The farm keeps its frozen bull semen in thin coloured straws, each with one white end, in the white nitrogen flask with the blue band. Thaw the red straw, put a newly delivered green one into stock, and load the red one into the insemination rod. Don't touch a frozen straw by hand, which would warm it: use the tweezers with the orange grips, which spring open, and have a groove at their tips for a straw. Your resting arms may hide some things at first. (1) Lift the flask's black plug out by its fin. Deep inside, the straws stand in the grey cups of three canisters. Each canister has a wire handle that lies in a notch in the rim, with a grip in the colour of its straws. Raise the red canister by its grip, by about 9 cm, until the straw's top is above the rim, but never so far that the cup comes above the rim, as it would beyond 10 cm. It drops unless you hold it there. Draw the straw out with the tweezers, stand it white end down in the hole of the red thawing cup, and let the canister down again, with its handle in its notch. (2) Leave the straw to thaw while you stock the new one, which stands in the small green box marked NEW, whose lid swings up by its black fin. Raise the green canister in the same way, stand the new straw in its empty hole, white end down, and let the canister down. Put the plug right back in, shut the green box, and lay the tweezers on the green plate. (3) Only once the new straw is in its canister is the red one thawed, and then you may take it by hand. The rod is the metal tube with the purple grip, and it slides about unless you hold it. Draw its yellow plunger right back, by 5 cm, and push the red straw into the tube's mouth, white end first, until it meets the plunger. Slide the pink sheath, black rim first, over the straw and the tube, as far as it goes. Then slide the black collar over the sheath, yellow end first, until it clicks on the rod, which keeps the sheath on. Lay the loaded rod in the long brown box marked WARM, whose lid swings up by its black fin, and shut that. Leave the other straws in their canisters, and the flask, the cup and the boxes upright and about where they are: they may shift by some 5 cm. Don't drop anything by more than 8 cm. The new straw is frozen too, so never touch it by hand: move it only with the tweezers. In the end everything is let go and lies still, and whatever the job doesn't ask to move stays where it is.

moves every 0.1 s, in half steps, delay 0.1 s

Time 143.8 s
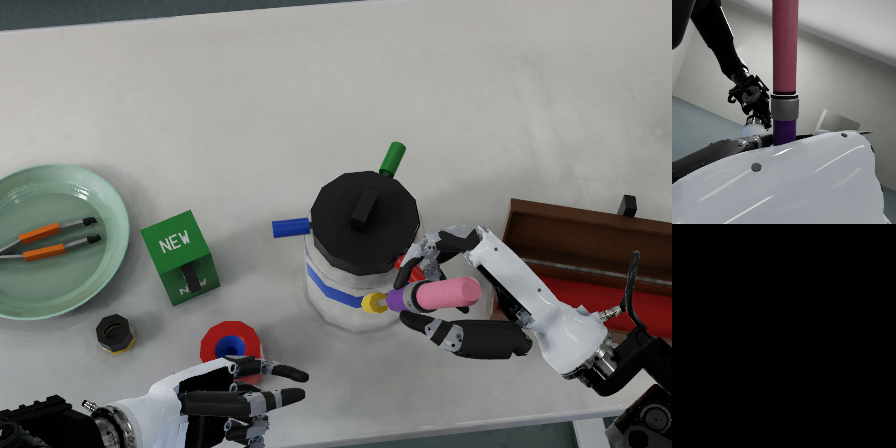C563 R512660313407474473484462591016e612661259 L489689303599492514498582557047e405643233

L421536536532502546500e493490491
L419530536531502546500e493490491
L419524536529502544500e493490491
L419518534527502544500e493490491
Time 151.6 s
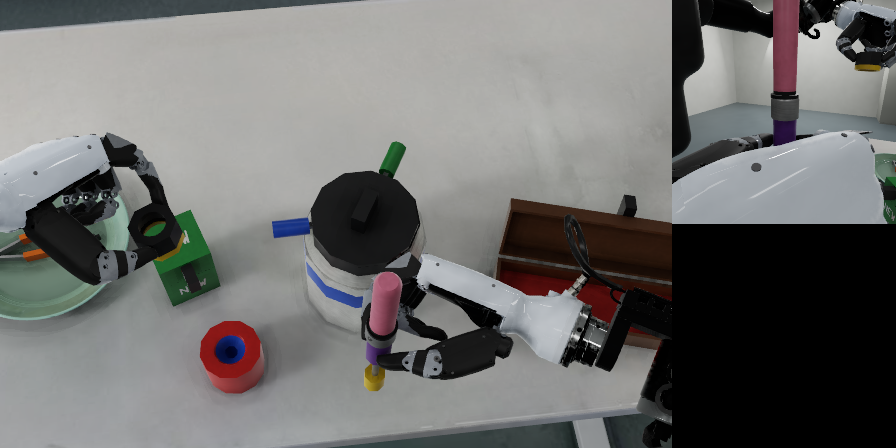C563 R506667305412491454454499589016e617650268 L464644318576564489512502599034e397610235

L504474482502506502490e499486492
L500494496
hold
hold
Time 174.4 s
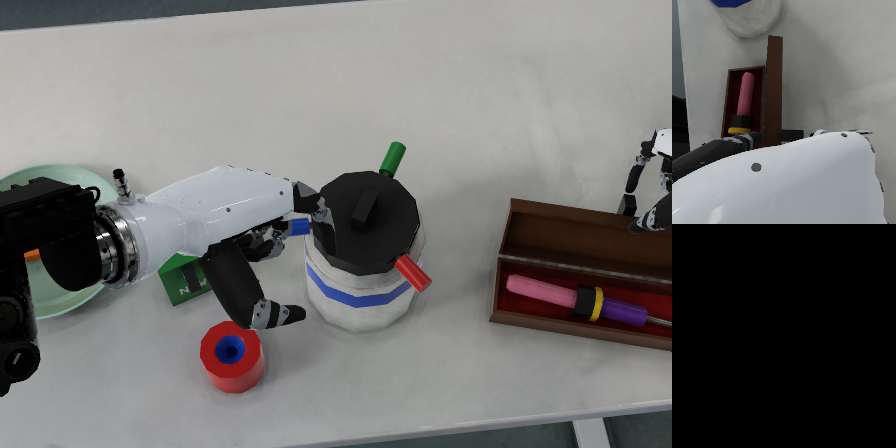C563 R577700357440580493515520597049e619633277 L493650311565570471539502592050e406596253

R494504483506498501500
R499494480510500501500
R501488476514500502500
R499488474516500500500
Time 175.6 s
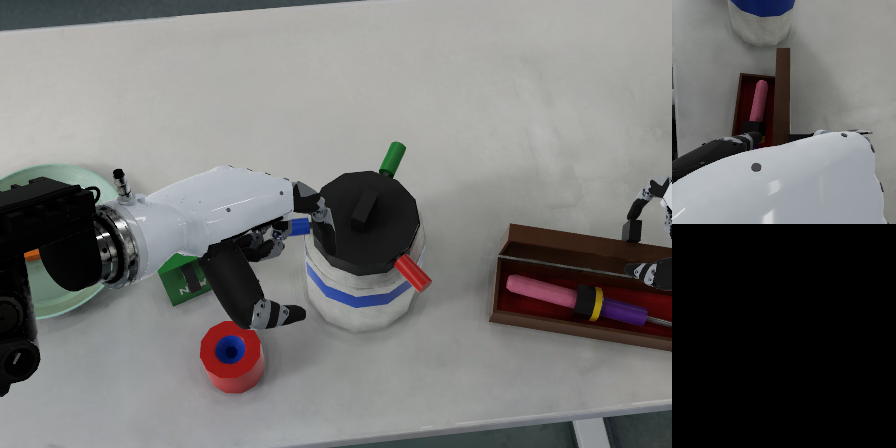C563 R574696344437574523514481597049e631634259 L493650311565570471539502592050e406596253

R496520465526494503500
R496522467526492503500
R494528469522490503500
R493532473520490500500
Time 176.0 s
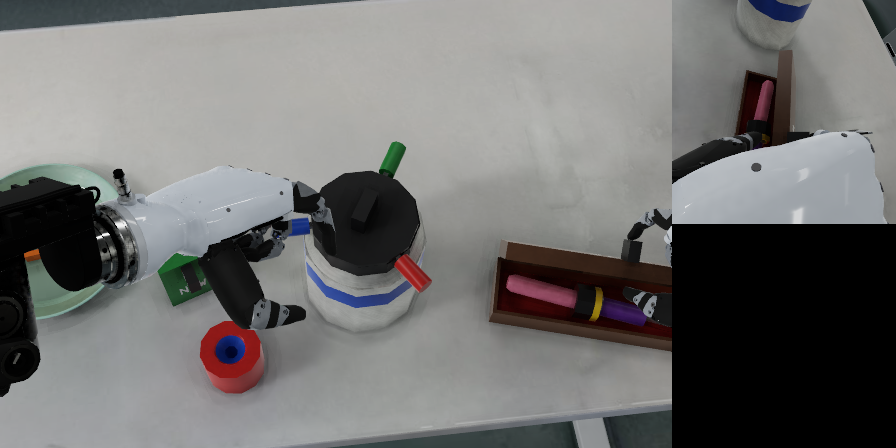C563 R574698338434567535510462592049e632638254 L493650311565570471539502592050e406596253

R493532477510490497500
R493532479504490497500e492536471
R494528485502488496500e492534469
R495540479496490498500
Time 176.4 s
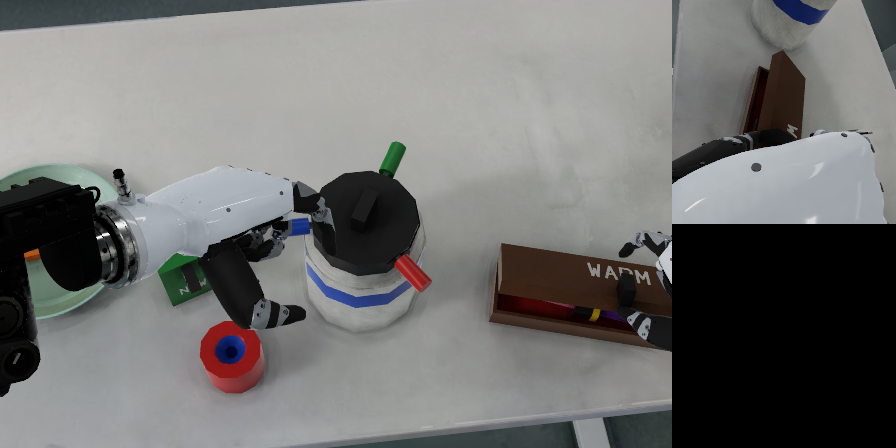C563 R572703335433565536501453588049e631643251 L493650311565570471539502592050e406596253

R494536483497490496500
R495528491499490496500
R495522493499492496500e490524485
R494516497498494498500e488526480
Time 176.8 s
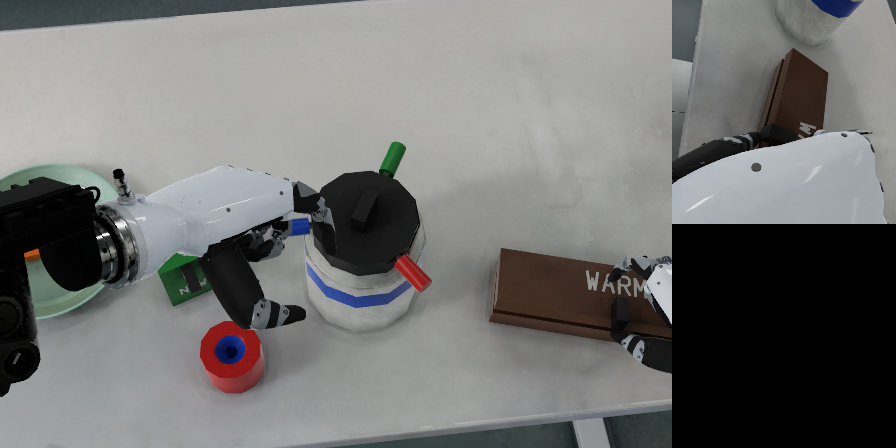C563 R572709332433568530493455589049e629646249 L493650311565570471539502592050e406596253

R497516494498498500526
R497510494498500500526
R498500500500500502514
hold
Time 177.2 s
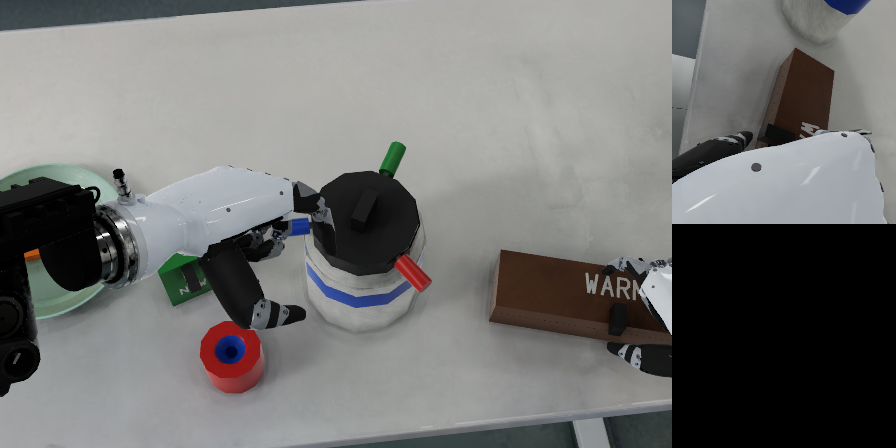C563 R572711331433569528492456589071e628649246 L493650311565570471539502592050e406596253

hold
hold
R498492498
R499486494
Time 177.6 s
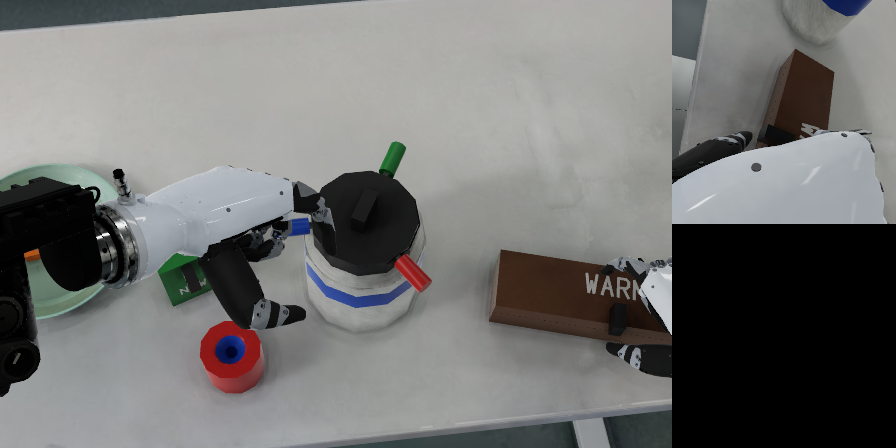C563 R571711331433569528492456589072e629649246 L493650311565570471539502592050e406596253

R499472490
R501462488e515484478
R501450488e517478474
R500452484
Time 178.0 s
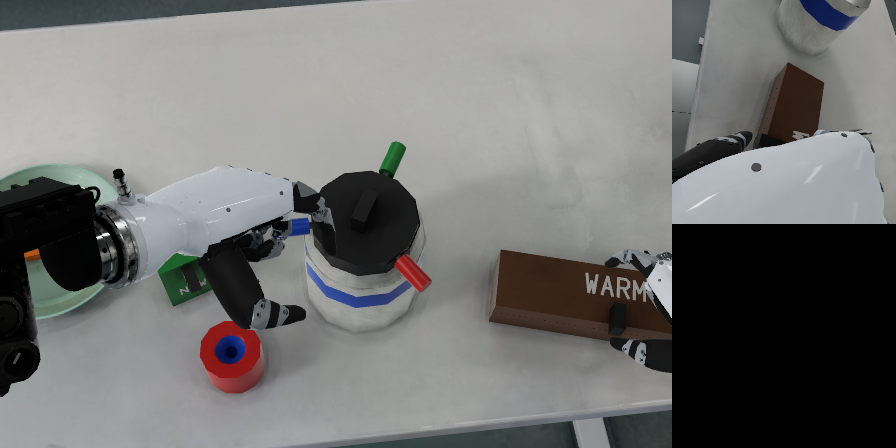C563 R571704330432568528492455589072e631646244 L493650311565570471539502592050e406596253

R501460488
R503466492
R503484494
R502496498
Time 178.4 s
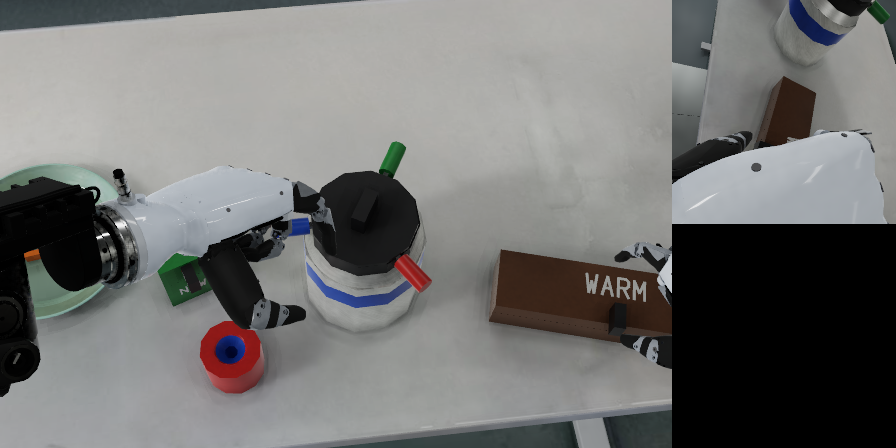C563 R571696328432568528492455589072e634641242 L493650311565570471539502592050e406596253

hold
hold
hold
hold
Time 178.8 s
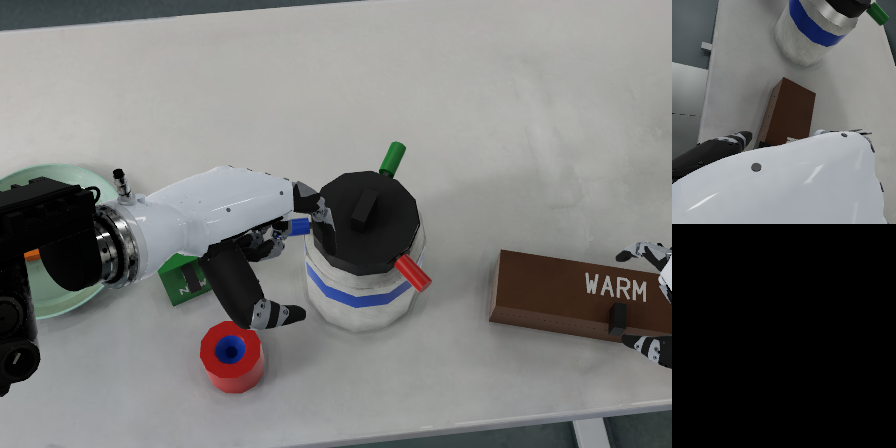C563 R571696328433568528492456589072e634641242 L493650311565570471539502592050e406596253

hold
hold
hold
hold
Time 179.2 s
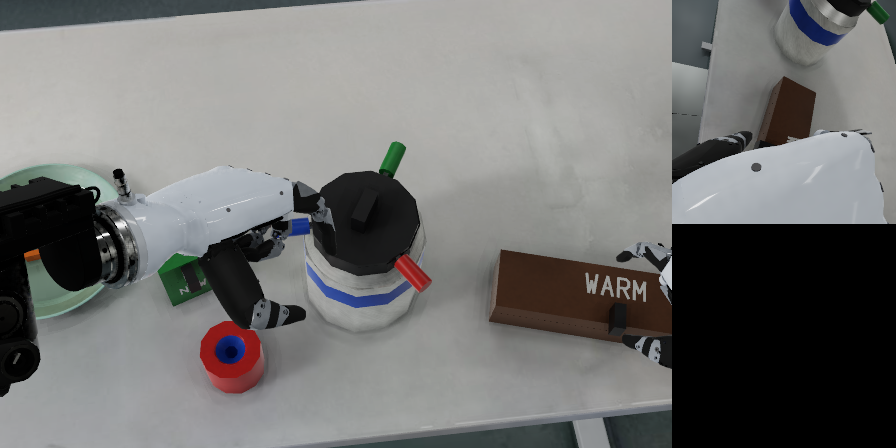C563 R571696328433568528492456589072e634641242 L493650311565570471539502592050e406596253

hold
hold
hold
hold
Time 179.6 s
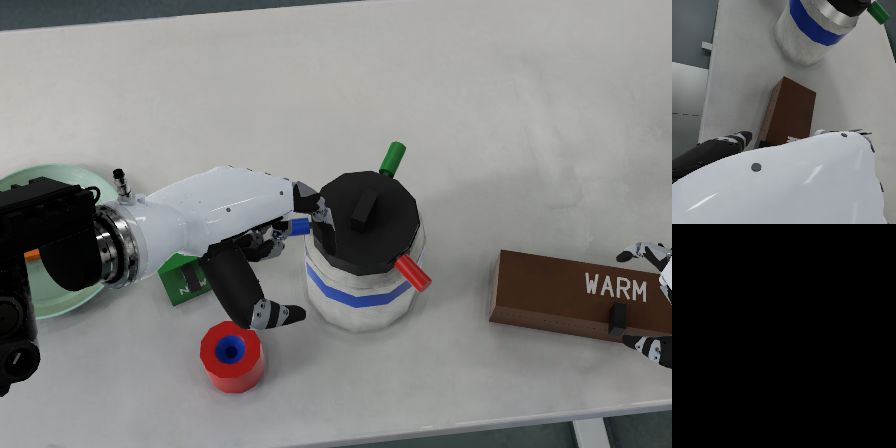C563 R571696328433569528492456589072e634641242 L493650311565570471539502592051e406596253

done
